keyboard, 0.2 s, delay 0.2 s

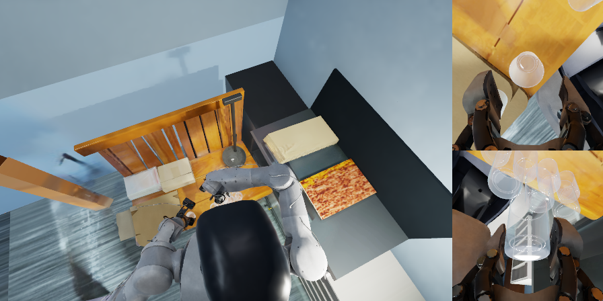R -26 1159 236, 15 98 -10, 57 0 82, 51. L -230 1252 151, 20 91 37, 88 0 -48, 75. Camera 1359, -1 91 42, 100 1 0

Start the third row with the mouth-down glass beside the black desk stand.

R> f1 s1 x41 L> a1
